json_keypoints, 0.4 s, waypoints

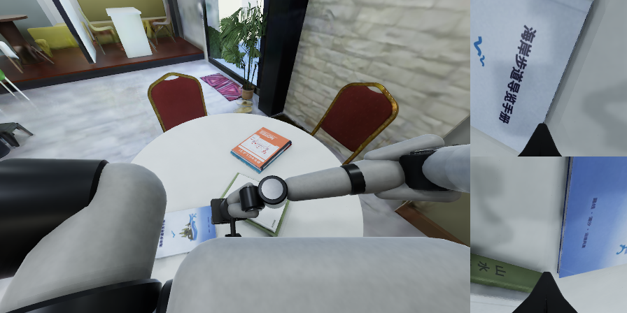R 303 107 57, 21 31 -93, -20 94 27, 0. L 263 354 51, 5 -34 -94, -47 82 -32, 0. Base. Camera 64 60 590, 69 0 -72, 0 -100 0
{"right": {"points": [278.3, 70.0, 168.6, 305.2, 98.0, 54.6, 301.3, 116.8, 60.1]}, "left": {"points": [257.4, 394.1, 163.8, 258.1, 361.8, 47.8, 267.6, 345.4, 54.2]}, "base": [0.0, 0.0, 0.000]}

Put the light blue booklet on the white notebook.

{"right": {"points": [276.5, 78.2, 166.9, 303.2, 106.8, 53.1, 298.9, 125.5, 58.5]}, "left": {"points": [257.1, 401.3, 166.5, 259.9, 369.1, 50.5, 268.1, 352.1, 57.2]}}
